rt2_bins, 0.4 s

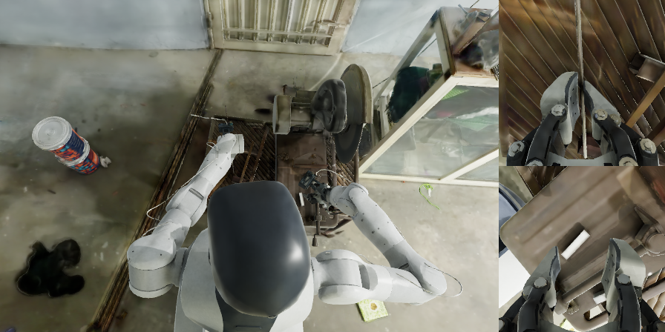R 347 -242 149, 34 48 -81, 82 -57 0, 46. L 557 106 56, 32 6 -95, 18 -98 -1, 3. Camera -25 8 1343, 37 0 -93, 6 -100 2

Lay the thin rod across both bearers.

0 128 128 128 128 128 128 161 129 128 129 128 127 128 255
